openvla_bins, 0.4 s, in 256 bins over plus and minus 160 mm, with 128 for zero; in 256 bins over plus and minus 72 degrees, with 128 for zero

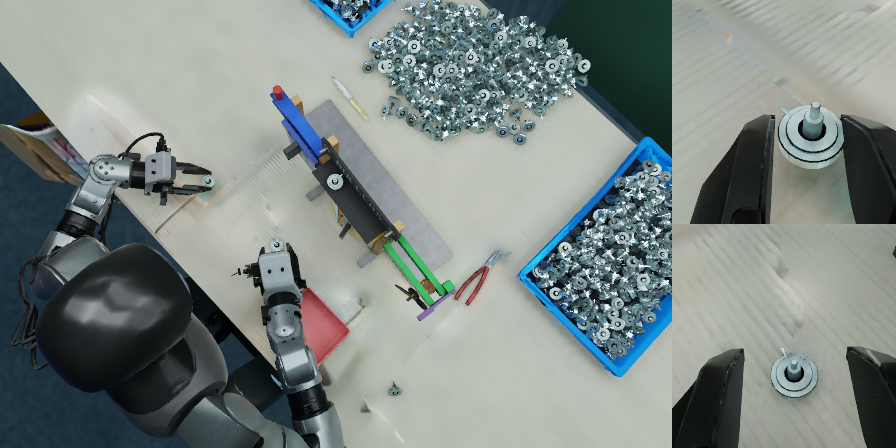R -106 48 967, -17 -73 66, 99 -14 9, 38. L -242 -80 1012, 91 6 40, 0 99 -16, 24. Camera 1013, 0 -16 -99

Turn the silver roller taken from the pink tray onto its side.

127 131 134 125 133 149 119 128 128 128 128 128 128 0
